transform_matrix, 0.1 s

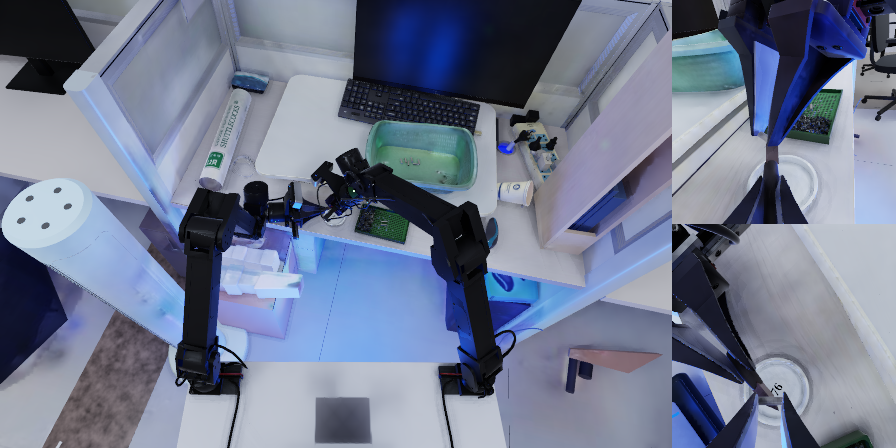R 440 20 17, 31 40 -86, 79 -62 0, 16. L 436 57 -11, 15 -98 -10, -99 -14 -6, 11. Camera -134 29 873, 51 -2 -86, 0 -100 2
right matrix: 0.531 0.788 0.312 0.440 0.681 -0.615 0.397 0.020 0.505 0.002 -0.863 0.017; gripper: 0.016
left matrix: -0.049 -0.988 0.148 0.436 -0.108 -0.142 -0.984 0.057 0.993 -0.064 -0.099 -0.011; gripper: 0.011

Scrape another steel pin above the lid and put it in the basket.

right matrix: 0.531 0.789 0.310 0.438 0.681 -0.615 0.397 0.019 0.504 0.001 -0.864 0.011; gripper: 0.000
left matrix: -0.052 -0.988 0.143 0.435 -0.106 -0.137 -0.985 0.056 0.993 -0.067 -0.097 -0.008; gripper: 0.000
